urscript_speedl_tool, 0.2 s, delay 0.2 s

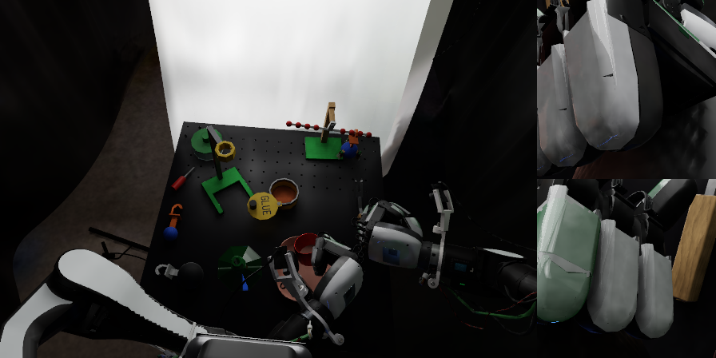R 236 683 328, -3 76 65, 100 1 4, 24, tips 39 97 69, 40 47 74, 24 75 5, 40 72 -8, 55 71 -20. L 84 666 238, -19 68 71, 90 -16 40, 53, tips 16 -111 82, 16 -32 85, 14 -73 18, 31 -74 7, 48 -74 -3. Camera 740, 1 86 51, 100 -1 0

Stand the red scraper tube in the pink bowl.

speedl(in_tool([0.000, 0.000, 0.000, 0.00, 0.00, 0.00]), a=5) # right
rq_move(172) # right
set_thumb([0.000, 0.000, 0.000]) # right
set_index([0.000, 0.000, 0.000]) # right
set_middle([0.000, 0.000, 0.000]) # right
set_ring([0.000, 0.000, 0.000]) # right
set_little([0.000, 0.000, 0.000]) # right
speedl(in_tool([-0.021, 0.002, -0.012, -0.01, 0.01, 0.19]), a=5) # left
rq_move(229) # left
set_thumb([0.000, 0.000, 0.000]) # left
set_index([0.000, 0.000, 0.000]) # left
set_middle([0.000, 0.000, 0.000]) # left
set_ring([0.000, 0.000, 0.000]) # left
set_little([0.000, 0.000, 0.000]) # left
